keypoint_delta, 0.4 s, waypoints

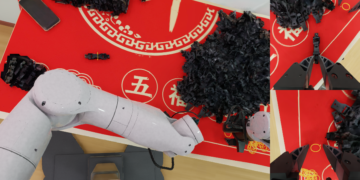R 476 834 58, 0 100 1, 13 -1 99, 46. L 245 820 61, 23 97 13, 50 0 -87, 21. Camera 851, 12 96 25, 99 -12 0

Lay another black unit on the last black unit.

R501505500500500503499500494 L501511500492499512506499487
